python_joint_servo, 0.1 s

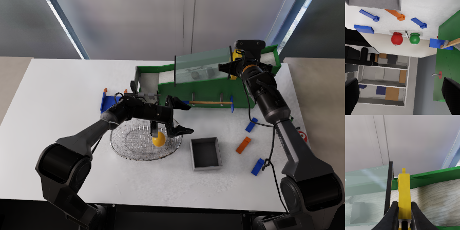R joints 19 99 -92 -22 33 28, 508 -188 323, 84 2 -54, 3 -100 1, 12. L joints -23 103 -67 -80 57 -76, 329 -18 212, 6 -90 -44, 99 12 -10, 95. Camera 3 0 875, 46 5 -89, 6 -100 -2
right.servo_j([0.329, 1.727, -1.614, -0.380, 0.583, 0.480])
right.gripper.move(0.012)
left.servo_j([-0.403, 1.806, -1.175, -1.402, 0.994, -1.320])
left.gripper.move(0.095)

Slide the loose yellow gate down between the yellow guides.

right.servo_j([0.325, 1.746, -1.602, -0.383, 0.581, 0.486])
right.gripper.move(0.000)
